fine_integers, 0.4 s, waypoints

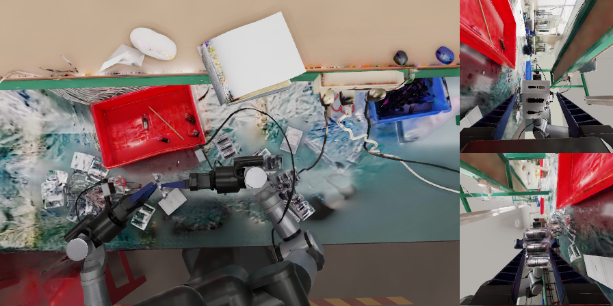R 331 -14 165, 38 93 0, 0 0 -100, 50. L 347 20 166, 38 -92 -1, 0 -1 100, 89. Camera 279 -217 1071, 7 -3 -100, -39 -92 0
33113,-1418,16494,-15483,3032,-3060,4958,34743,1997,16641,15549,3060,3086,8878

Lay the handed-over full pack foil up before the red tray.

33117,-1402,16480,-15483,3038,-3073,792,35268,793,16659,15540,3055,3063,8384
